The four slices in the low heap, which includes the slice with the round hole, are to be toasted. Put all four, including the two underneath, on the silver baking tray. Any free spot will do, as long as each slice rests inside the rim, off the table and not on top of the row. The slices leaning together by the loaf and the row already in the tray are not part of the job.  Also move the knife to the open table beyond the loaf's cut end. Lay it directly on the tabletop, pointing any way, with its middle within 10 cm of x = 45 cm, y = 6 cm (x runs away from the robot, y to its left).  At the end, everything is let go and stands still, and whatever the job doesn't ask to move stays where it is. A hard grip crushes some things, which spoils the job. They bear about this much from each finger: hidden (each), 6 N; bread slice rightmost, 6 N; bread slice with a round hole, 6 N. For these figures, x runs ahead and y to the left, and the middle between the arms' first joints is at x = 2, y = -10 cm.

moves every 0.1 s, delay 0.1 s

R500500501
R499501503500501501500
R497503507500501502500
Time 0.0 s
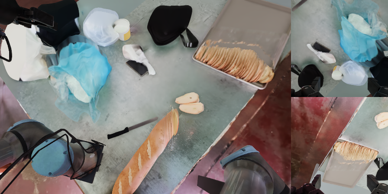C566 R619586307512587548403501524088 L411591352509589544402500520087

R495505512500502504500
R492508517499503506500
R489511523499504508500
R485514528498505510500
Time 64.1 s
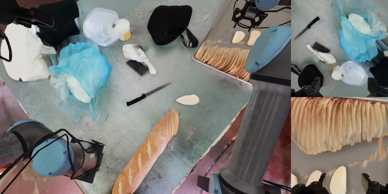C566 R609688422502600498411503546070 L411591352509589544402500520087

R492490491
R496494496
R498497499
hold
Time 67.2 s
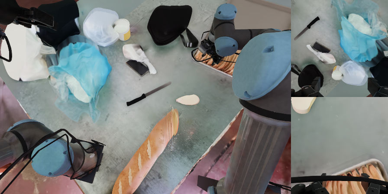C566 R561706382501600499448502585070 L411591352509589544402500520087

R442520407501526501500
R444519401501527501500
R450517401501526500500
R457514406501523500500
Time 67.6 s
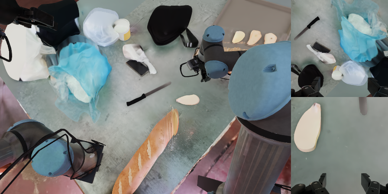C566 R548711360500600499468501595070 L411591352509589544402500520087

R465510417501520500500
R473507432501516500500
R481504450501512500500
R488502468501508500500
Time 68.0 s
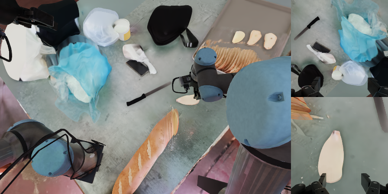C566 R540714340500600499483501599070 L411591352509589544402500520087

R493500482501505500500
R496499492
R498499497
R499498500
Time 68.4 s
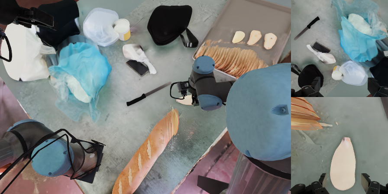C566 R538715335500600500487500599070 L411591352509589544402500520087

R499498501
R499498501
R499499501
hold
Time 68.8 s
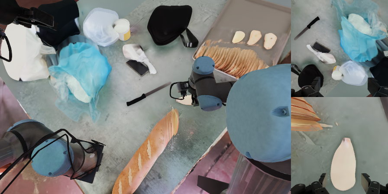C566 R538715335500600500488500599070 L411591352509589544402500520087

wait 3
R501509501
R501527501
R501536501
R501532500
R501523500
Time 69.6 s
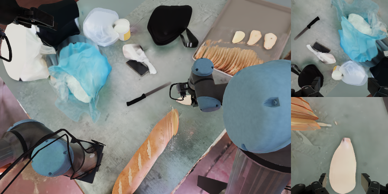C566 R538720336500600500487500599070 L411591352509589544402500520087

R501514500
R501508500
R501504500
R501502500
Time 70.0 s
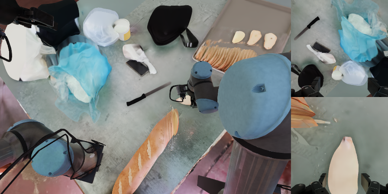C566 R538723336500600500487500599070 L411591352509589544402500520087

hold
hold
hold
hold
R499499500500500500483
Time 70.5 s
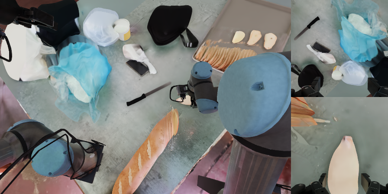C566 R538724336500600500487500599070 L411591352509589544402500520087

R499499500500500500483
R499499500500500500483
hold
R499492500
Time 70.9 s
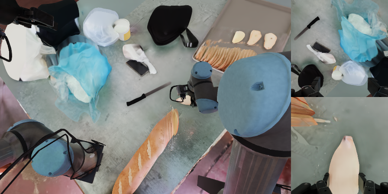C566 R538724336500600500487500599053 L411591352509589544402500520087

R500486500
R501471501
R501458502
R507444511
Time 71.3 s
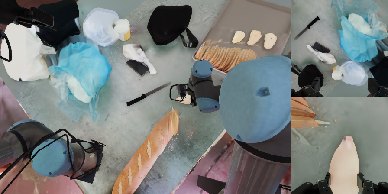C566 R538719336500600500487500599053 L411591352509589544402500520087

R513435521
R522432537
R530432549
R525449541
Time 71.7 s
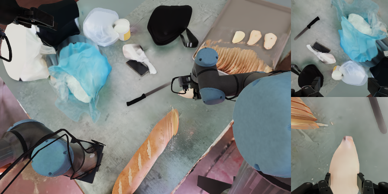C566 R541704342500600500487500599053 L411591352509589544402500520087

R529450547
R531451551
R535447558
R539443563
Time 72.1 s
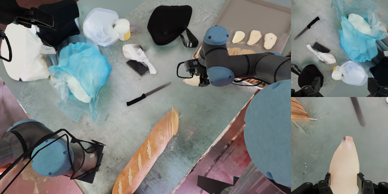C566 R548691354500600500487500599053 L411591352509589544402500520087

R531456550
R532455551
R533455553
R526465542
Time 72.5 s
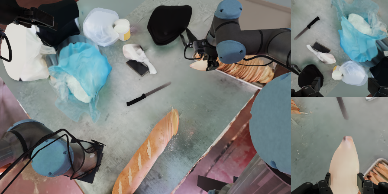C566 R556679367500600500487500599053 L411591352509589544402500520087

R519475530
R512486517
R506494508
R503499503
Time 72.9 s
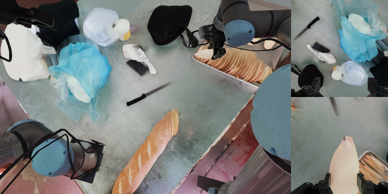C566 R561672375500600500487500599053 L411591352509589544402500520087

R500502499
R499504497
R498504497
R498504497
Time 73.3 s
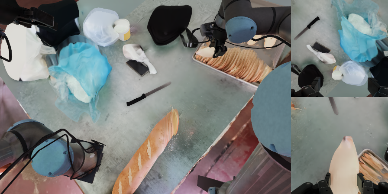C566 R561672376500600500487500599053 L411591352509589544402500520087

R498503497
R498502498
hold
hold
